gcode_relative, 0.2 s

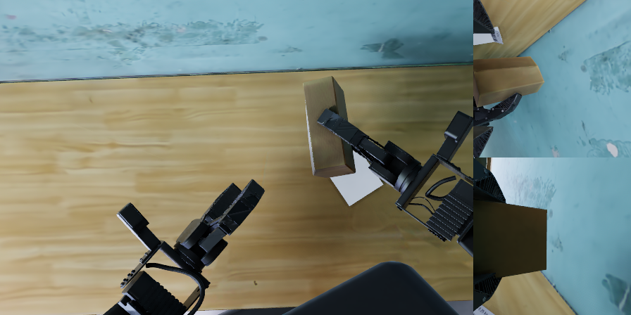R 365 -188 125, 86 43 -28, -12 -35 -93, 82. L 317 -34 153, 48 -87 -8, -21 -20 96, 108. Camera 168 57 1073, 20 -8 -98, -37 -93 0

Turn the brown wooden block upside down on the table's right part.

T1 G91 G1 X-3.4 Y-22.0 Z-5.5 A-7.7 B2.3 C-0.3 S60.1
T2 G91 G1 X-6.8 Y1.4 Z5.9 A5.6 B-6.1 C-1.1 S107.7
